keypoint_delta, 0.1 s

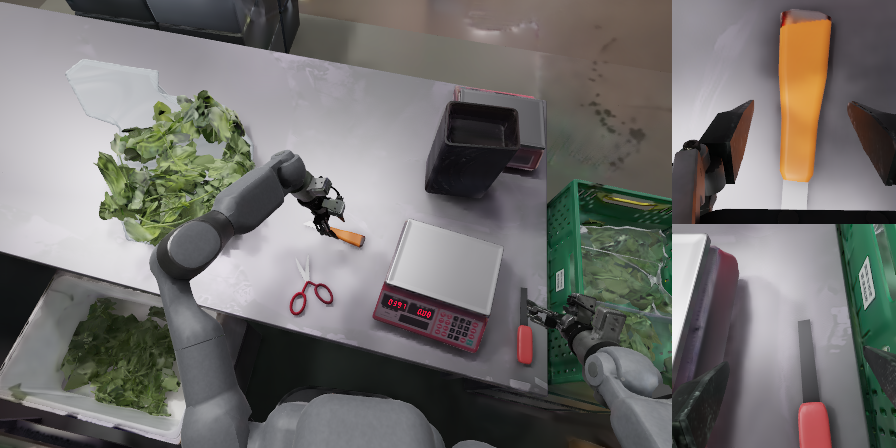R 532 914 217, 11 79 61, 98 0 -18, 88. L 11 1031 483, 47 87 -15, -32 1 -95, 63. Camera 1076, 0 90 44, 100 0 0

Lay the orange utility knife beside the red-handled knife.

R474500519482500492493501508 L476479496499499479503499531
